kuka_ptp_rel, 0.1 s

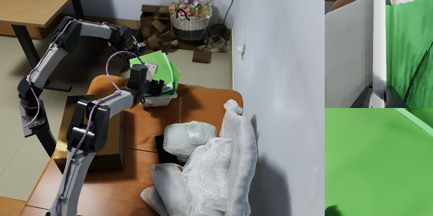R joints 41 142 113 4 -1 3, 515 151 139, 66 62 -42, 66 -75 -6, 90. L joints 21 148 118 -45 72 -15, 542 344 94, 41 -86 -30, 11 -27 96, 11. Camera 166 -622 877, 31 60 -74, 89 -46 0

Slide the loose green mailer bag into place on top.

R: PTP_REL {A1 0.02, A2 0.05, A3 0.08, A4 -0.03, A5 0.06, A6 0.02}
R: GRIP(89.6)
L: GRIP(0.0)
